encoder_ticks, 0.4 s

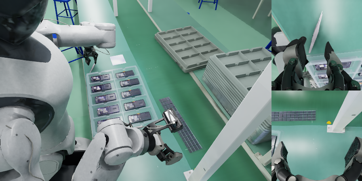R joints -70 -50 83 -136 -56 26 80, 448 -231 260, 79 15 -60, 16 -99 -3, 121. L joints 1 -83 153 -104 175 -32 -68, 161 566 43, 0 0 -100, 99 -10 0, 34. Camera 270 -493 845, 13 67 -73, 98 -19 0
1254,1477,2993,503,1413,2343,2959,121,2063,1108,3794,865,4039,1688,1276,34

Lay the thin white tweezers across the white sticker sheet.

1254,1477,2993,503,1413,2343,2959,121,2165,1071,3835,881,3981,1529,1243,35
